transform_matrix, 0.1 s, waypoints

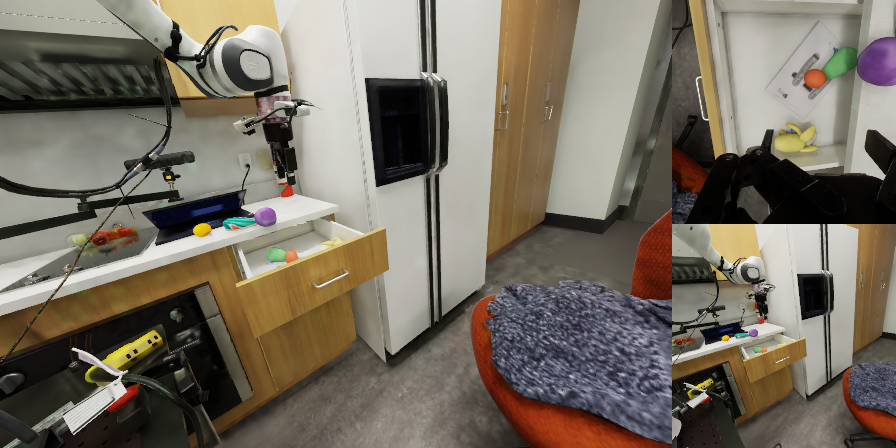R 588 201 298, 5 20 -98, 24 95 20, 87. Camera 252 -374 355, 62 72 -31, 71 -69 -16
matrix: -0.969 0.244 0.046 0.588 0.248 0.948 0.197 0.201 0.004 0.203 -0.979 0.298; gripper: 0.087

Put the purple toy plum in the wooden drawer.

matrix: -0.929 0.367 0.040 0.588 0.368 0.913 0.176 0.215 0.028 0.178 -0.984 0.288
